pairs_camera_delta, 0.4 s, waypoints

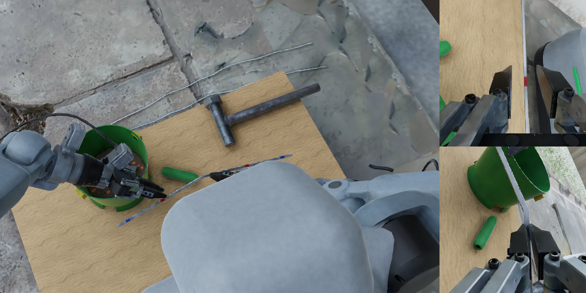R -13 65 1218, -85 -18 49, -10 -86 -50, 5. L -130 101 1203, 84 29 47, 32 45 -84, 24. Camera 1481, 0 -37 -93

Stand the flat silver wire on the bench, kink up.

R: position x=+0 y=+0 z=+0 grip=-5 | L: position x=+14 y=+4 z=+8 grip=-10
